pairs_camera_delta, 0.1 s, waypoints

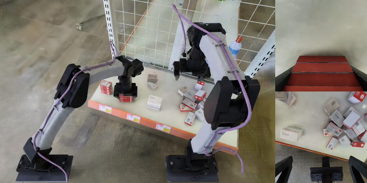R 215 -57 750, -1 53 85, 100 5 -2, 89. L -62 35 941, -2 61 79, 100 2 1, 68. Camera 789, 0 -60 -80

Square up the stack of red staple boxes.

R: position x=+0 y=+0 z=+0 rotation rx=-0.1 ry=-0.3 rz=-0.8 grip=+1 | L: position x=-1 y=-4 z=-7 rotation rx=-0.7 ry=+5.1 rz=+6.7 grip=-6
